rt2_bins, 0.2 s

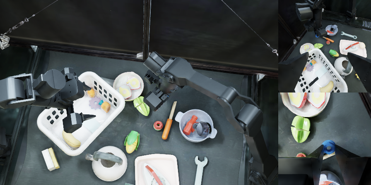R 253 -98 75, 8 12 -99, 80 -60 -1, 21. L 108 126 294, 22 -72 -66, -95 -31 2, 86. Camera -283 -67 1360, 38 4 -92, 11 -99 0

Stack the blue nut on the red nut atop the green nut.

0 97 129 128 128 128 141 208 128 128 128 128 128 128 0
